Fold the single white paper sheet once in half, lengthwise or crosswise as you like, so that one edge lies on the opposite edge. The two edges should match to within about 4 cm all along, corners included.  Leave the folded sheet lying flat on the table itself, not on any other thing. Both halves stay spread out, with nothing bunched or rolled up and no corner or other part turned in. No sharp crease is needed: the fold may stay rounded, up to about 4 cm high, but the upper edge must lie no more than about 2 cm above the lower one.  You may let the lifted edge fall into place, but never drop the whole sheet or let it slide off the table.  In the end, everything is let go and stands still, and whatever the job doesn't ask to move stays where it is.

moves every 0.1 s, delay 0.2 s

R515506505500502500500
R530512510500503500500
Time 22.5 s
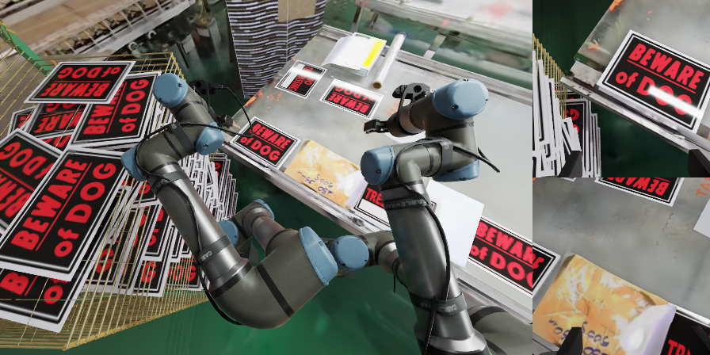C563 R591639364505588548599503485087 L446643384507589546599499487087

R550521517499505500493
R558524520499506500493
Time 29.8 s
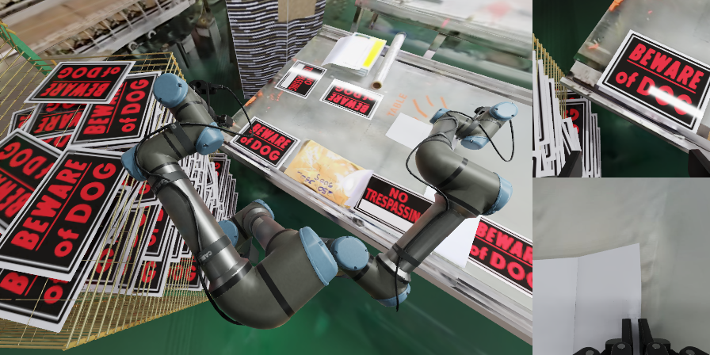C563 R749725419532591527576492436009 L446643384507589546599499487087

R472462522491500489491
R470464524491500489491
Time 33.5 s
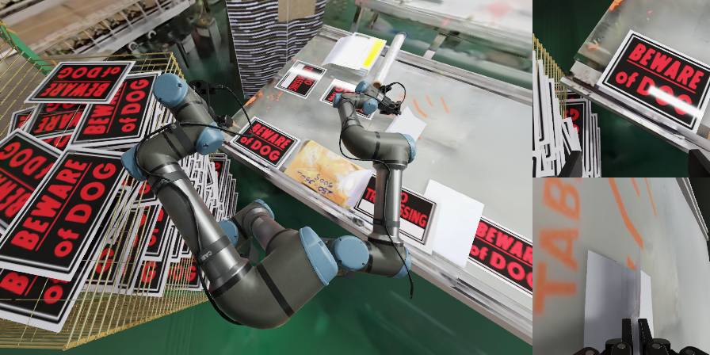C563 R689730469586548483541415465009 L446643384507589546599499487087

R483488497506501509517
R476476486509501514505
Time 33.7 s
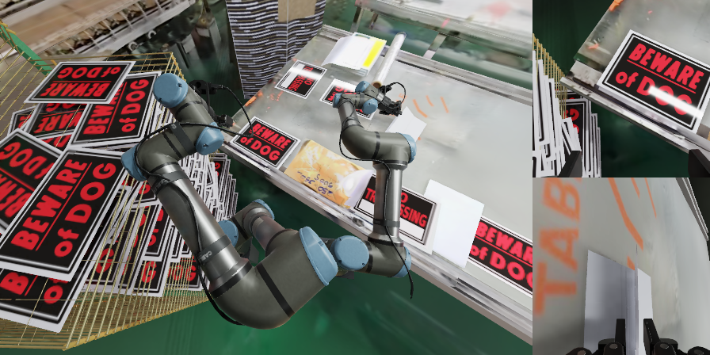C563 R689730469586549483541416465024 L446643384507589546599499487087

R474469477510501516500
R477463467511502517500
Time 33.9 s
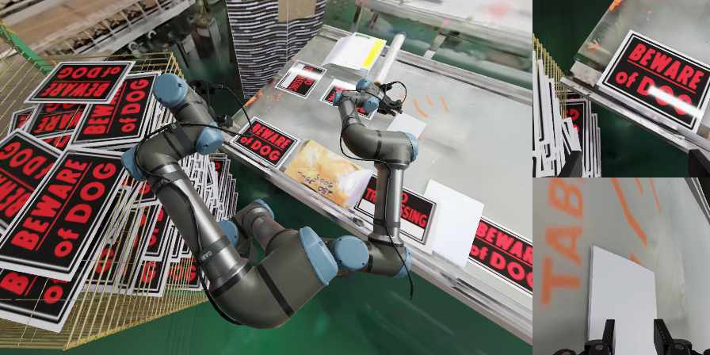C563 R686728468582555484546420461035 L446643384507589546599499487087

R481462464511502516500
R487460462511502516500
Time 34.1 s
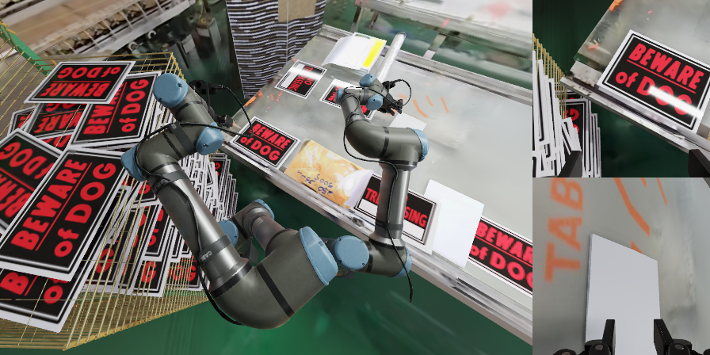C563 R681722463576564488554428456035 L446643384507589546599499487087

R488459463510501515500
R492459469510501515500
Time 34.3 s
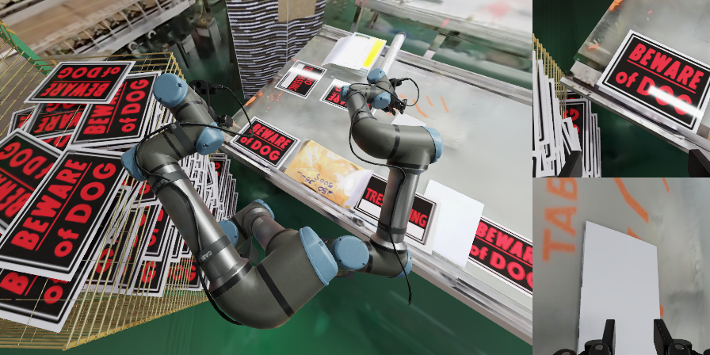C563 R677715456568572491560437451035 L446643384507589546599499487087

R494461474509501514500
R497468485508501512500
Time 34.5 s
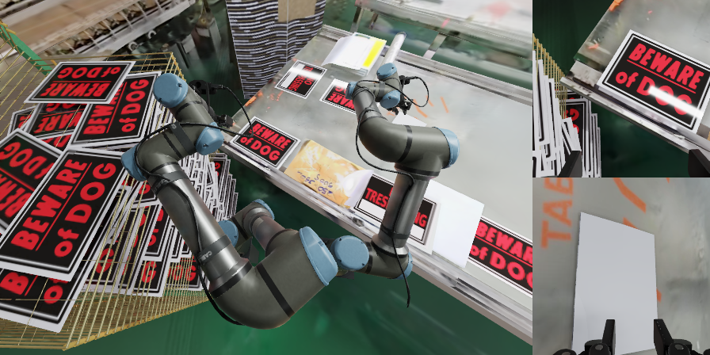C563 R675708450561579496565447446035 L446643384507589546599499487087

R498475491506501510500
R499487497503501505500
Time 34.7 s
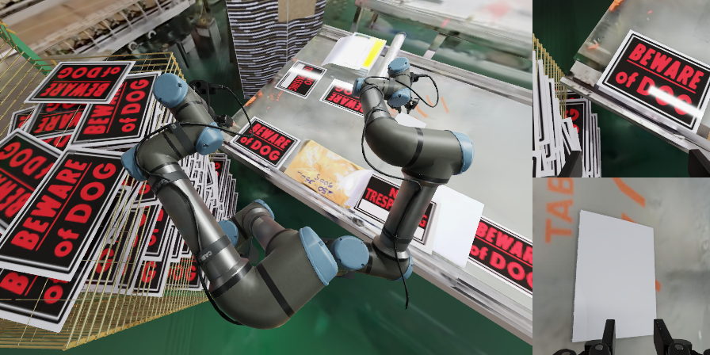C563 R674701445554584500569456443035 L446643384507589546599499487087

R501492499
R501497500
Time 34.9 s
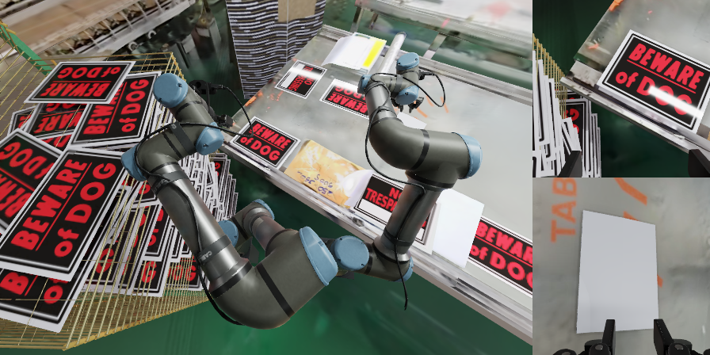C563 R674698444549587503571462441035 L446643384507589546599499487087

R500498501
hold
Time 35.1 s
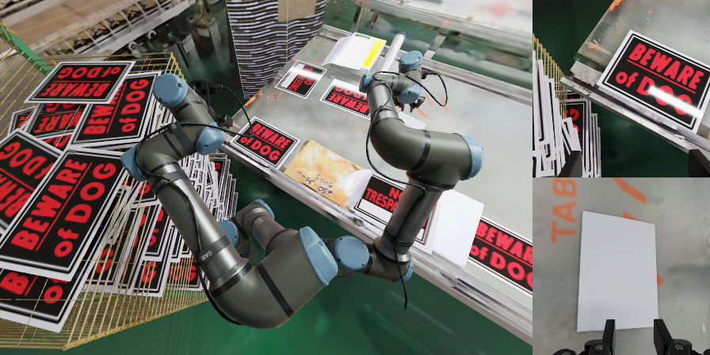C563 R674697444548587503571463441035 L446643384507589546599499487087

hold
hold
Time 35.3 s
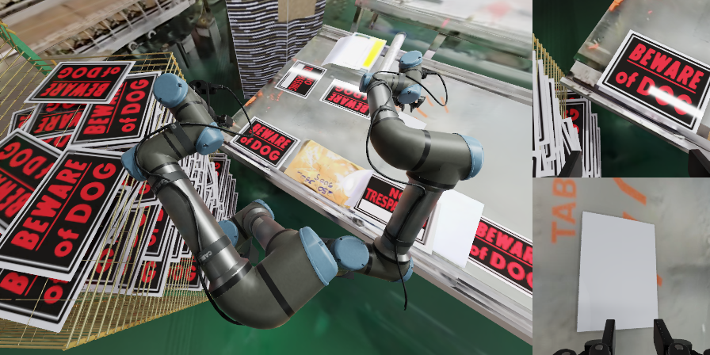C563 R674697444548587503571463441035 L446643384507589546599499487087

hold
hold
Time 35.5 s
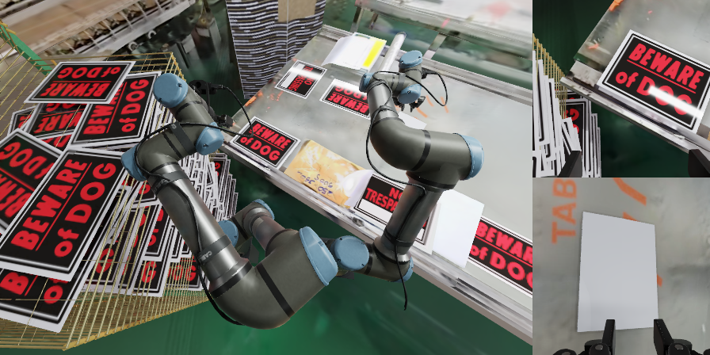C563 R674697444548587503571463441035 L446643384507589546599499487087

hold
hold
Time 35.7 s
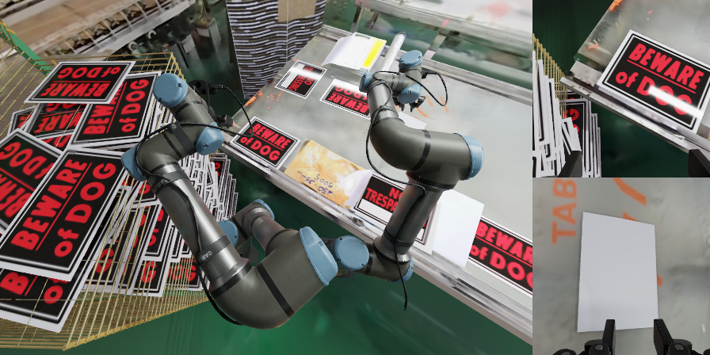C563 R674697444548587503571463441035 L446643384507589546599499487087

hold
hold
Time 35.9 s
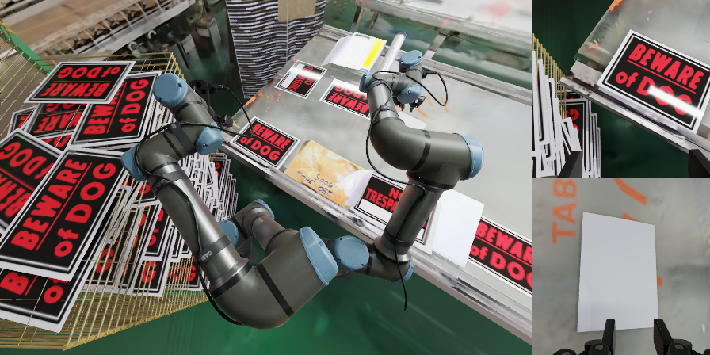C563 R674696444548587503571463441035 L446643384507589546599499487087

hold
hold
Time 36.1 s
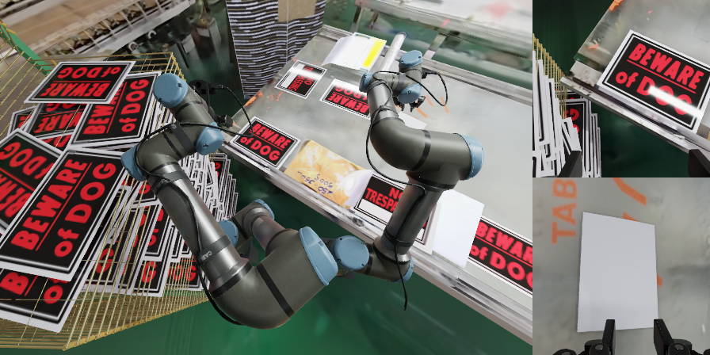C563 R674696444548587503571463441035 L446643384507589546599499487087

hold
hold
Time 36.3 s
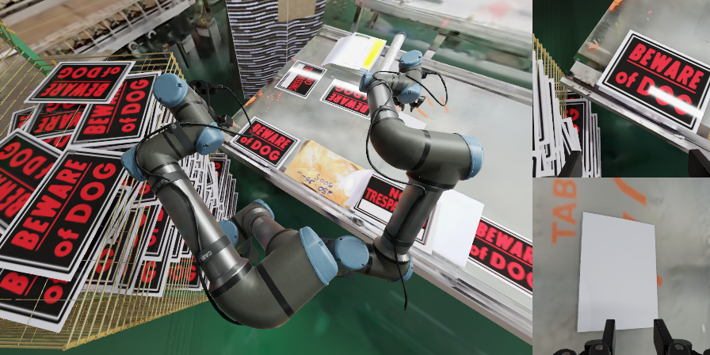C563 R674696444548587503571463441035 L446643384507589546599499487087

done
